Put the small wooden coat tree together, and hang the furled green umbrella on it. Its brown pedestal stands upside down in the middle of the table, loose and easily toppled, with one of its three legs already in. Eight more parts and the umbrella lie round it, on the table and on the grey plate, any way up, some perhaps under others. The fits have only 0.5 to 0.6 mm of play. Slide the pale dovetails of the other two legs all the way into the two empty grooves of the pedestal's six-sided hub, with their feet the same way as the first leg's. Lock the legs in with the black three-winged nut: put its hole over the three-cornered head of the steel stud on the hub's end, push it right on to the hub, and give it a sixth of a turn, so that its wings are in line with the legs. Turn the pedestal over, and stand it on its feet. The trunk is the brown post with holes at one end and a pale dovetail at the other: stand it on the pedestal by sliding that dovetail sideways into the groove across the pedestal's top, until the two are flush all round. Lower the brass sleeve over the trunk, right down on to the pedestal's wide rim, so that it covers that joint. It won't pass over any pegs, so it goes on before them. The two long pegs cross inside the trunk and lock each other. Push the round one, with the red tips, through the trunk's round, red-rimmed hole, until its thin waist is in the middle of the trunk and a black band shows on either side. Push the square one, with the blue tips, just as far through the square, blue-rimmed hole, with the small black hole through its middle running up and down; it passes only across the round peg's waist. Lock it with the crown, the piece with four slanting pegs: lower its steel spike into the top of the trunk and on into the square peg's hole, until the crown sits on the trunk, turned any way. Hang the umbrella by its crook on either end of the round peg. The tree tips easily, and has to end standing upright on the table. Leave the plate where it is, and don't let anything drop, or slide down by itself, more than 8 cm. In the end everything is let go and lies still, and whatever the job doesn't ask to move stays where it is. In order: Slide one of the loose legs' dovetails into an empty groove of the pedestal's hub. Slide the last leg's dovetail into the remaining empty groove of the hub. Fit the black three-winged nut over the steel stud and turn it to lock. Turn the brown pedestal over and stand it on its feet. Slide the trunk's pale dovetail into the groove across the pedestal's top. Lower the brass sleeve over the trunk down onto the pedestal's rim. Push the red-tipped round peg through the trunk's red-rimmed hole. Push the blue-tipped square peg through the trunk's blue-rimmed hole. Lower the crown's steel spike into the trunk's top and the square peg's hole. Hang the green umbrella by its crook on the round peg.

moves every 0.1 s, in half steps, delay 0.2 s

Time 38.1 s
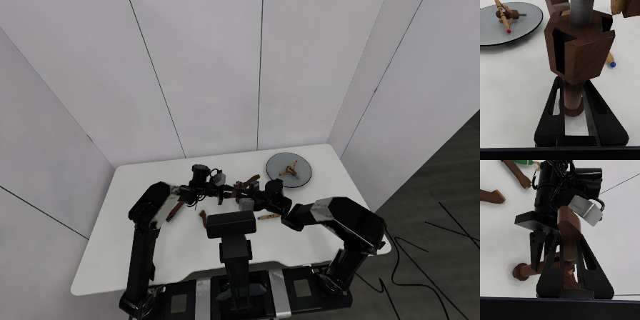C549 R488661354413521545512421560016 L494685366597526500500501400022

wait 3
R500500500
R500502500
R500504500
R500508500
R502514500498502498490
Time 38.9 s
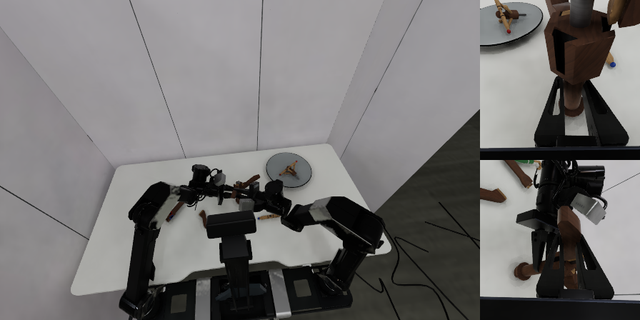C549 R488661354413521545512421561016 L494685366597526500500501400022

R502516500
R500512500
R500508500
R500504500
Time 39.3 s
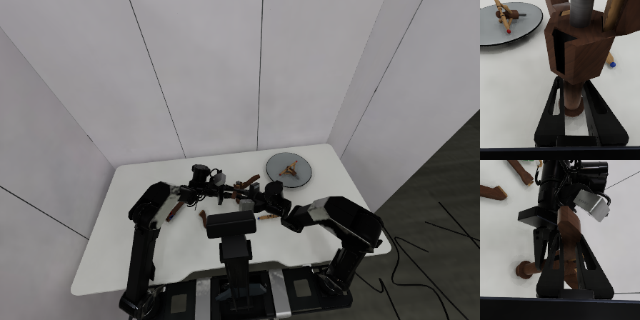C549 R488663354414522545512421561016 L494685366597526500500501400022

hold
hold
R500510500498502500490
R500518500496504499490
R500526500
